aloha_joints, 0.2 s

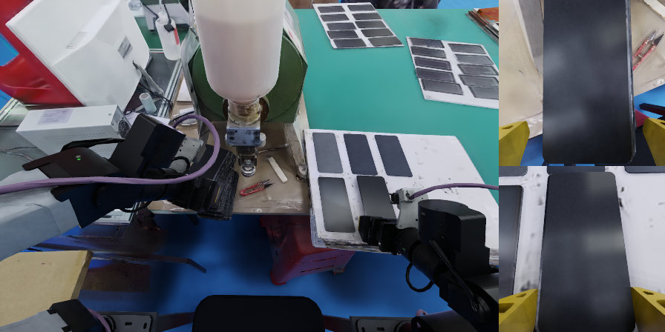R joints 9 41 16 -25 9 9, 223 -301 70, 66 -6 -75, -7 -100 2, 71. L joints -32 78 54 -37 -4 -11, 285 143 131, 45 -21 -87, -35 -93 4, 91. Camera 58 5 561, 54 2 -84, 2 -100 -1
[-0.567, 1.355, 0.940, -0.637, -0.070, -0.196, 0.97, 0.162, 0.709, 0.283, -0.437, 0.166, 0.159, 0.75]

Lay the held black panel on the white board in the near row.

[-0.567, 1.355, 0.940, -0.637, -0.069, -0.196, 0.96, 0.160, 0.711, 0.281, -0.437, 0.151, 0.149, 0.68]
